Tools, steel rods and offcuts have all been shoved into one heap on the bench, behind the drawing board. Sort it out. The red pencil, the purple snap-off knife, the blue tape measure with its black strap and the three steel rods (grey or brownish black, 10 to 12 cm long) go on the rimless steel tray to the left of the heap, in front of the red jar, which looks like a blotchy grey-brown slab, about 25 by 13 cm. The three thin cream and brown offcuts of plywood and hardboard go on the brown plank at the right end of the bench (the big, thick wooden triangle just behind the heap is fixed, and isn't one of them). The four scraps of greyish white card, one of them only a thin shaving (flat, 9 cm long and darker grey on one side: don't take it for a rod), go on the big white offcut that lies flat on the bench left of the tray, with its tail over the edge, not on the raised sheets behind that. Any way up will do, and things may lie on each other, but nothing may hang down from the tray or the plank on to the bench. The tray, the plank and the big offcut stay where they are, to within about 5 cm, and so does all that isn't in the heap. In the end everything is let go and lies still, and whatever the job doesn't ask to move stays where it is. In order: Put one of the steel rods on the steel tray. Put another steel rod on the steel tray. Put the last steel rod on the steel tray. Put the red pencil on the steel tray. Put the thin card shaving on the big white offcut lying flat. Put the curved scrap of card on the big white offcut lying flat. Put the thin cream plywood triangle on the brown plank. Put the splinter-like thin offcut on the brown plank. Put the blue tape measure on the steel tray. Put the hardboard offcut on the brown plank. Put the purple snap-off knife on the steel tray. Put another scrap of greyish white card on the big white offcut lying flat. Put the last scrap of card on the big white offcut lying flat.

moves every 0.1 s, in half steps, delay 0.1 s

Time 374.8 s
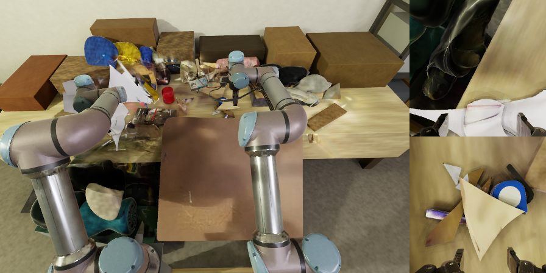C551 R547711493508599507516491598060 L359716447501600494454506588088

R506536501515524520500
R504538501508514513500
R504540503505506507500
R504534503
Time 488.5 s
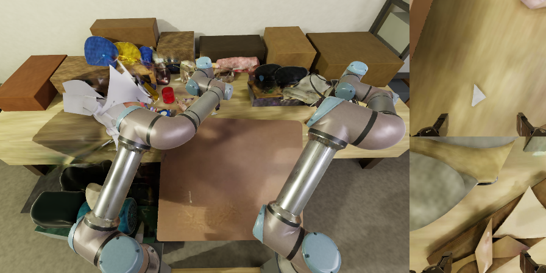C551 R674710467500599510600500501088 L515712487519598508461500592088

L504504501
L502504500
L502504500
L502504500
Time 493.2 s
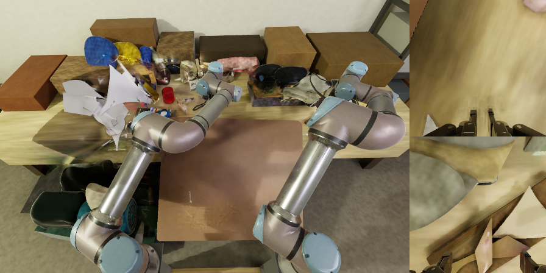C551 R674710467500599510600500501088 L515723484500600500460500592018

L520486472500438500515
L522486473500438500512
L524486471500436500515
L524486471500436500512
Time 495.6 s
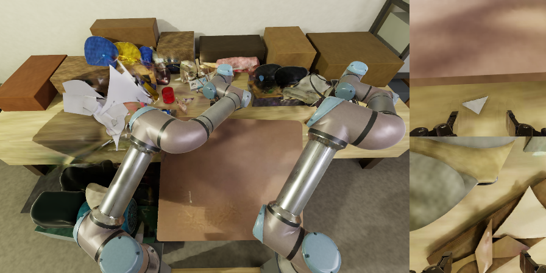C551 R674710467500599510600500501088 L525719471500600500400500509064

L505498491500490500500
L505498493500490500500
L505498493500490500500
L505498493500492500500
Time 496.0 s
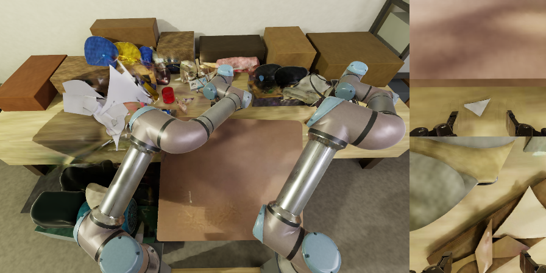C551 R674710467500599510600500501088 L526719470500600500400500505064

L505498493500492500500
L505498491500492500500
L505498491500492500500
L505498493500492500500
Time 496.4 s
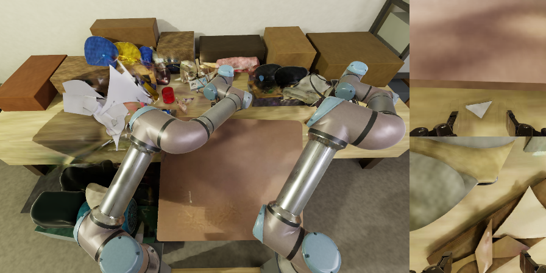C551 R674710467500599510600500501088 L527719470500600499400500502064

L503498494500494500500
L503498496
L501496496
L501496496
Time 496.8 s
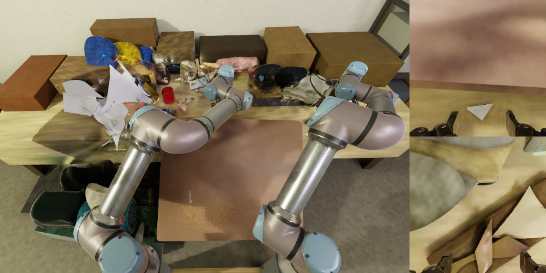C551 R674710467500599510600500501088 L527720469500600499400500499064

L500496498
L500496498
L500496498
L500496498
L500496498
L500496498
L500496498
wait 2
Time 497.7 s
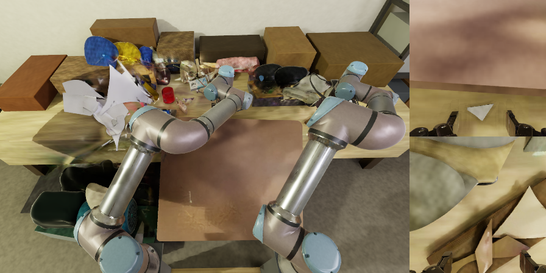C551 R674710467500599510600500501088 L527719469500600499400500499064

hold
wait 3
L501512496500498500494
L501522490500496500494
L502528488500496500494
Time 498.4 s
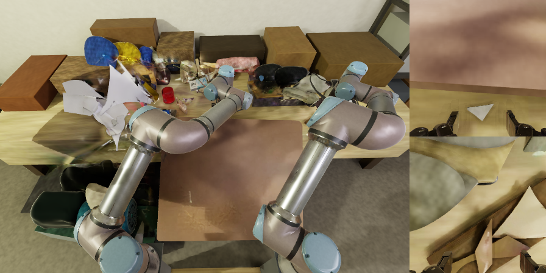C551 R674710467500599510600500501088 L527719469500600499400500499064

L501532490
L501532494
L501532496
L500530498
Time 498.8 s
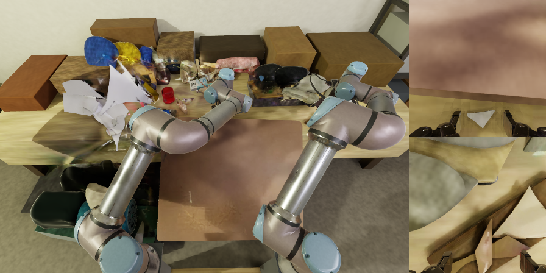C551 R674710467500599510600500501088 L527723468500600500400500497058

L500530498
L500530498
L500524498
L498520498
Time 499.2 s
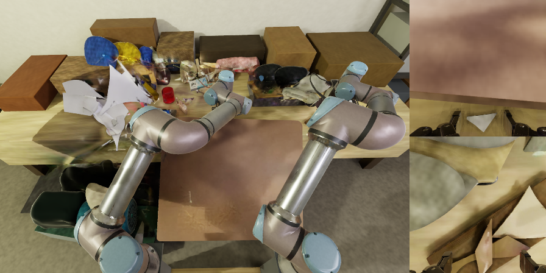C551 R674710467500599510600500501088 L527725467500600500400500497058

L498514500
L498512500
L498510500500500500460
L498508500500500500460
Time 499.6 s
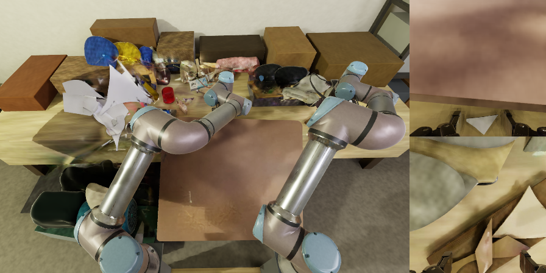C551 R674710467500599510600500501088 L527726467500600500400500497058

L498508500500500500460
L498506500
L498504500500500500460
L498504500500500500460
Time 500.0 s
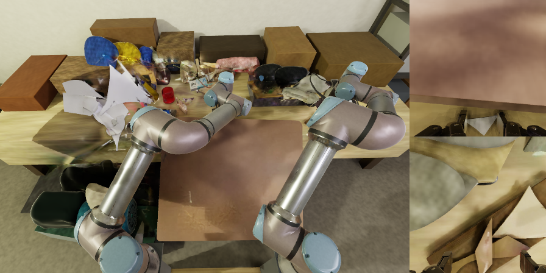C551 R674710467500599510600500501088 L527727467500600500400500497042

L498504498500500500460
L498504498500500500460
L498504498
L498504500
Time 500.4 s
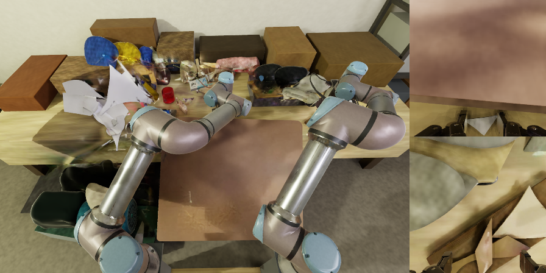C551 R674710467500599510600500501088 L527727467500600500400500497042

L498504500
L498504498
L498492498
L498480498
L498468498
L500456500
L502446502
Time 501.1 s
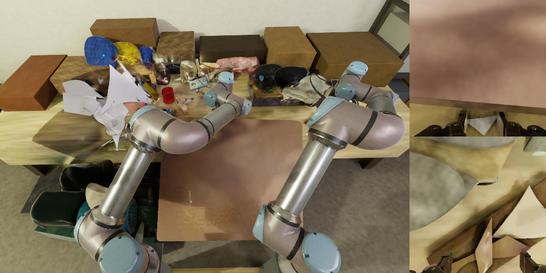C551 R674710467500599510600500501088 L527726467500600500400500497042

L502456502
L502456502
L502454502
L502450502
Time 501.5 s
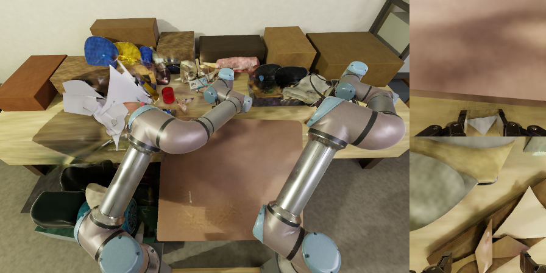C551 R674710467500599510600500501088 L527721467500600500400500497042

L500446502
L500446502
L500456502
L500468502
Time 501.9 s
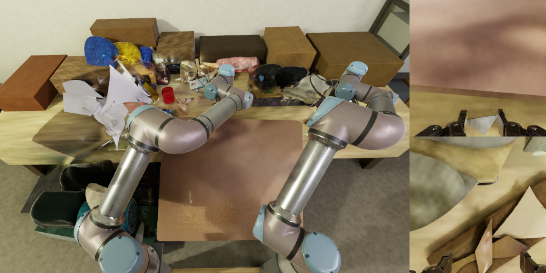C551 R674710467500599510600500501088 L527716467500600500400500497042

L502478502
L502486502
L502490502
L500492502
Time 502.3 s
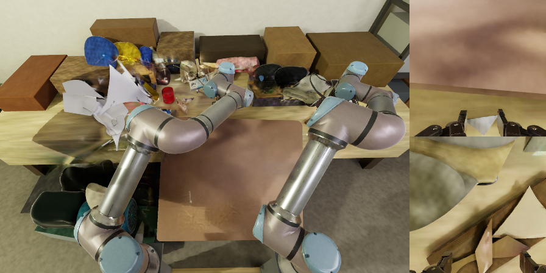C551 R674710467500599510600500501088 L527713467500600500400500497042

L500492502
L500494500
L500494500
L500494500
L500496500
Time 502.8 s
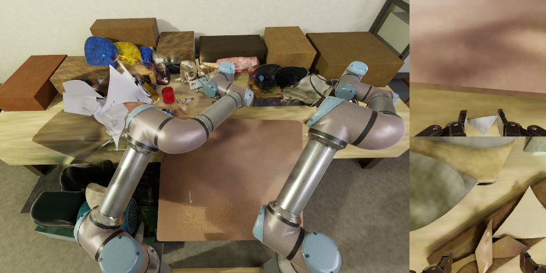C551 R674710467500599510600500501088 L527713467500600500400500497042

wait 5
L477500509500496500490
L416500527500488500490
L319498552500474500490
L206496569500458500490
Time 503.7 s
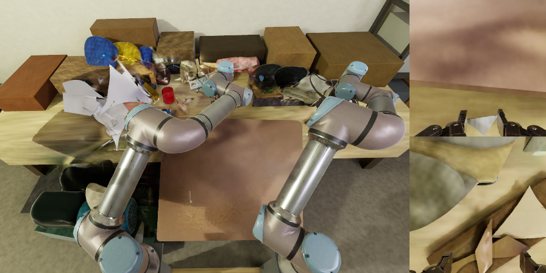C551 R674710467500599510600500501088 L524712468500600500400500495042

L240496559500464500490
L299498541500472500490
L237498535500464500490
L295500522500472500490
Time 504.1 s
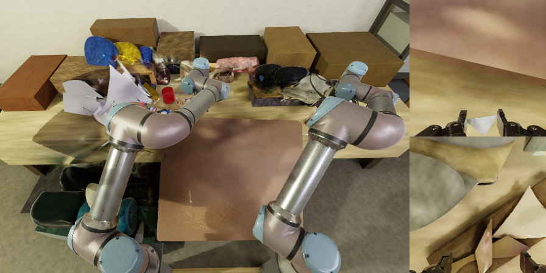C551 R674710467500599510600500501088 L494712476500600500402500481042

L185498513500456500490
L245498505500464500490
L151498482500450500490
L226498481500460500490
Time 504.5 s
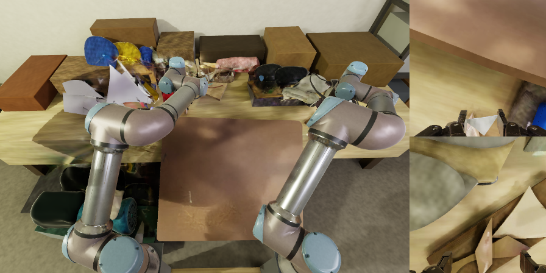C551 R674710467500599510600500501088 L463711478500600500406500467042

L295500480500470500490
L230500453500460500490
L292500459500470500490
L204500421500456500490
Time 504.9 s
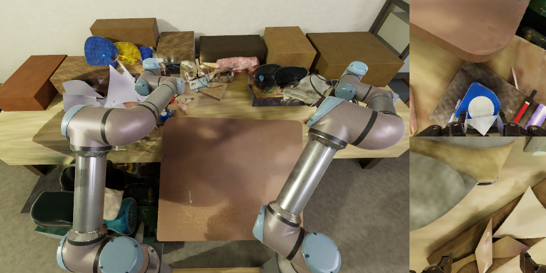C551 R674710467500599510600500501088 L432711475500600500412500452042

L267500432500466500490
L217502399500456500490
L287502418500466500490
L264502395500462500490
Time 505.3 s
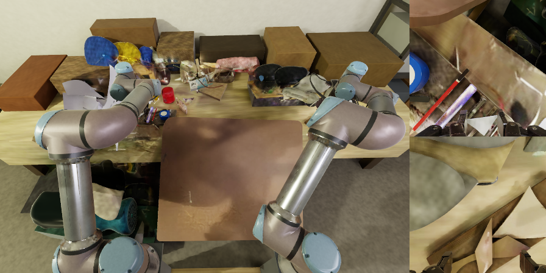C551 R674710467500599510600500501088 L401711467500600500421500439042

L275502386500462500490
L308502397500468500490
L363502423500476500490
L416502450500486500490
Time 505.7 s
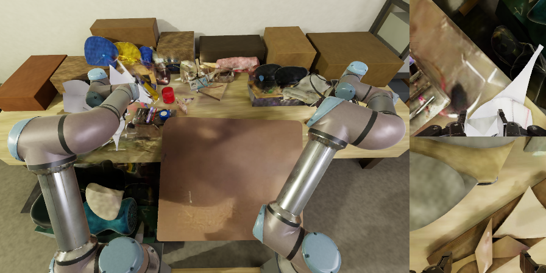C551 R674710467500599510600500501088 L375711454500600500431500428042

L455502474500492500490
L478502487
L491502493
L494502497
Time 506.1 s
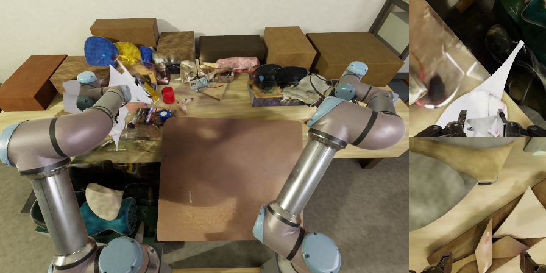C551 R674710467500599510600500501088 L367711450500600500434500425042

L498500498
L495510505
L494520511
L491530519
L491540523
L488542527
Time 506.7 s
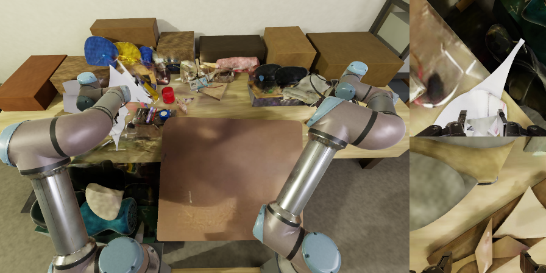C551 R674710467500599510600500501088 L366713450500600500435500424042

L488544527
L488546527
L489540525
L492536517
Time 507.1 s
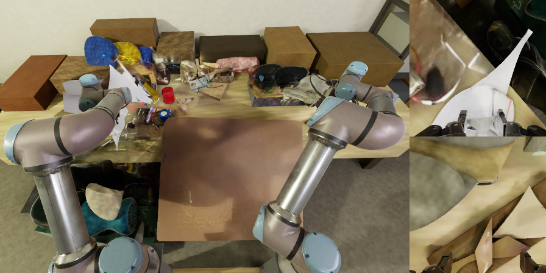C551 R674710467500599510600500501088 L365717453500600500435500424042

L494532511
L497526508
L497522504
L497516504500500500514
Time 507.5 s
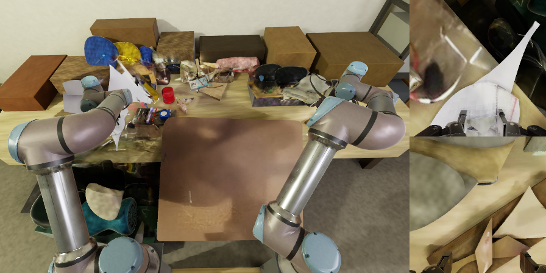C551 R674710467500599510600500501088 L364721455500600500435500424042

L498512502500500500511
L498508502500500500511
L500506500500500500511
L500506500500500500511
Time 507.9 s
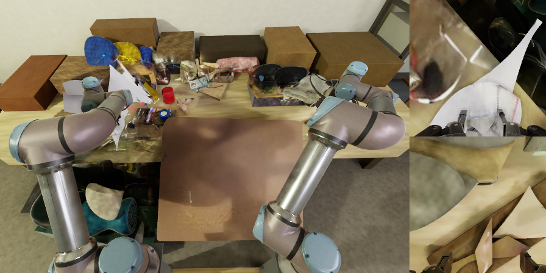C551 R674710467500599510600500501088 L364722455500600500435500424048

L500506500
L500506500
L500506500
L500506500
L500506500
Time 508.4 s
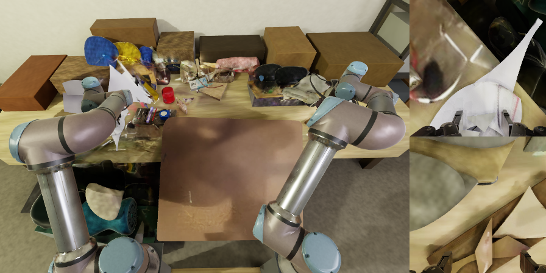C551 R674710467500599510600500501088 L364722455500600500435500424053

hold
hold
hold
L500486500500500500535
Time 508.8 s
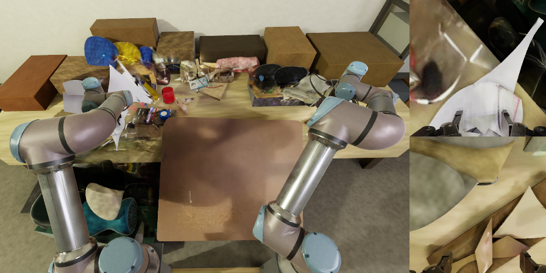C551 R674710467500599510600500501088 L364723455500600500435500424053

L500472500500500500535
L500460500500500500535
L500450500500500500535
L500444502500500500526
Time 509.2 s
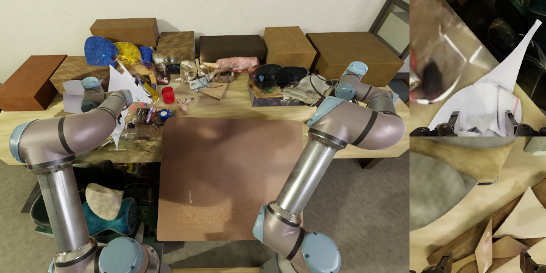C551 R674710467500599510600500501088 L364721455500600499435500424069

L500442502500500500512
L500442502
L500442502
L500442502
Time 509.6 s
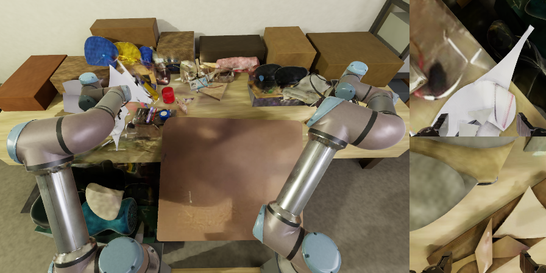C551 R674710467500599510600500501088 L364716455500600499435499424088

L500442500
L500454500
L500466500
L500476500
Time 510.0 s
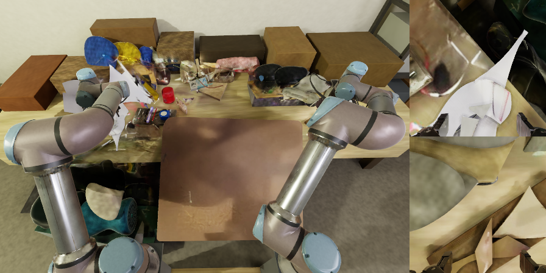C551 R674710467500599510600500501088 L364710455500600499435499424088

L500484502
L500488502
L500494502
hold
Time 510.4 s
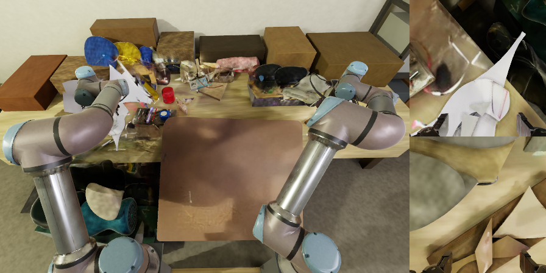C551 R674710467500599510600500501088 L364708455500600499435500424088

hold
hold
hold
hold
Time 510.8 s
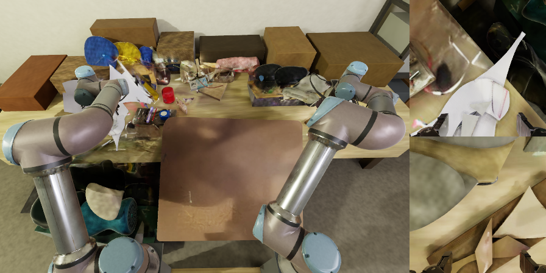C551 R674710467500599510600500501088 L364707455500600499435500424088

hold
hold
hold
hold
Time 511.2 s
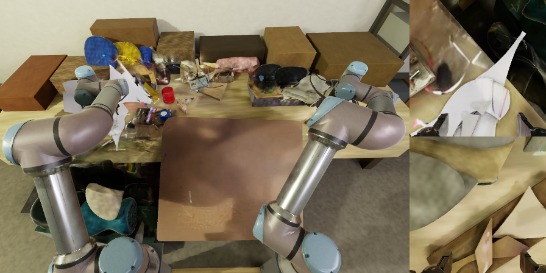C551 R674710467500599510600500501088 L364707456500600500435500424088

hold
hold
hold
hold
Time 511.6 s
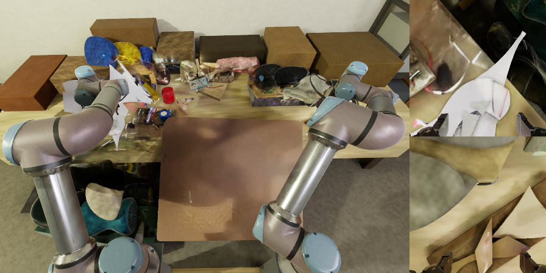C551 R674710467500599510600500501088 L364707456500600500435500424088

done
